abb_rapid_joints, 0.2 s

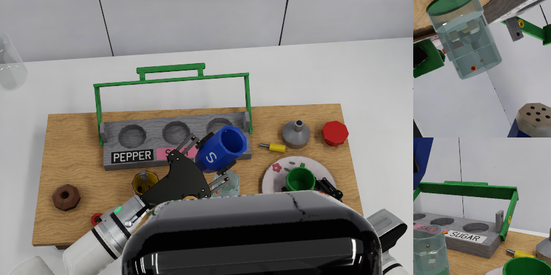R joints -27 120 -108 -71 -42 -34 41, 338 -161 128, 85 42 -31, 44 -90 1, 50. L joints -8 -110 133 61 2 52 -180, 347 -6 266, 58 -81 11, 73 58 36, 48. Camera -26 35 971, 50 -4 -87, -7 -100 0
T_ROB_R: MoveAbsJ [-26.6,119.5,-108.1,-71.5,-42.2,-34.4,41.0], vmax, fine, tool0;
T_ROB_R: g_MoveTo 50.0;
T_ROB_L: MoveAbsJ [-7.7,-110.1,133.1,60.9,2.5,51.7,-179.7], vmax, fine, tool0;
T_ROB_L: g_MoveTo 48.0;

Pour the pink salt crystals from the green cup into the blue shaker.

T_ROB_R: MoveAbsJ [-27.3,116.6,-111.2,-75.7,-39.9,-30.8,42.0], vmax, fine, tool0;
T_ROB_R: g_MoveTo 9.2;
T_ROB_L: MoveAbsJ [-13.1,-110.8,135.8,52.8,-3.0,60.3,-194.9], vmax, fine, tool0;
T_ROB_L: g_MoveTo 3.6;
